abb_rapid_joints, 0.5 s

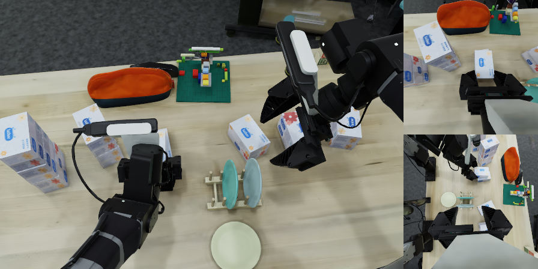R joints 10 97 98 -83 -40 -77, 299 -71 227, -1 65 -76, 100 1 -1, 84. L joints -18 77 31 2 -11 -10, 357 171 61, 73 -3 -68, -5 -100 -1, 55. Camera 19 90 768, 49 -5 -87, -11 -99 0
T_ROB_R: MoveAbsJ [10.2,96.7,97.5,-82.8,-40.1,-76.8], vmax, fine, tool0;
T_ROB_R: g_MoveTo 84.2;
T_ROB_L: MoveAbsJ [-18.4,77.0,31.5,2.1,-11.4,-9.8], vmax, fine, tool0;
T_ROB_L: g_MoveTo 55.2;

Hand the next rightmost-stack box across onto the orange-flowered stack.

T_ROB_R: g_MoveTo 83.7;
T_ROB_L: MoveAbsJ [-9.1,67.9,53.2,-31.4,17.8,17.7], vmax, fine, tool0;
T_ROB_L: g_MoveTo 41.8;
